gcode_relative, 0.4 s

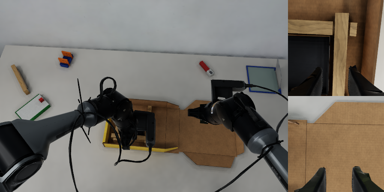R 309 -206 145, 34 2 -94, 2 -100 -1, 25. L 265 22 59, -1 -16 -99, -100 -2 1, 26. Camera 14 -31 821, 45 3 -89, 6 -100 0

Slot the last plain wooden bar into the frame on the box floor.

T1 G91 G1 X0.0 Y0.4 Z-0.1 A0.3 B0.1 C0.0 S26.1
T2 G91 G1 X32.2 Y22.0 Z4.3 A0.1 B-0.6 C10.0 S26.4
